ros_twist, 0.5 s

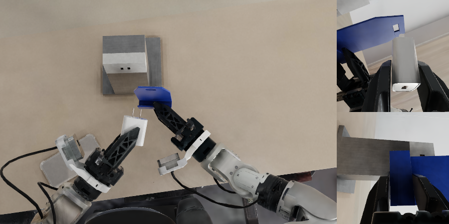R 296 -27 115, 72 70 4, -10 4 99, 25. L 233 14 204, 71 -68 18, -35 -11 93, 23. Camera 81 -36 935, 24 -1 -97, -6 -100 0

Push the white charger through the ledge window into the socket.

right_twist: {linear: {x: 0.000, y: 0.000, z: 0.000}, angular: {x: 0.00, y: 0.00, z: 0.00}}
right_gripper: {position: 0.000}
left_twist: {linear: {x: 0.017, y: -0.028, z: 0.010}, angular: {x: -0.15, y: 0.24, z: 0.10}}
left_gripper: {position: 0.000}
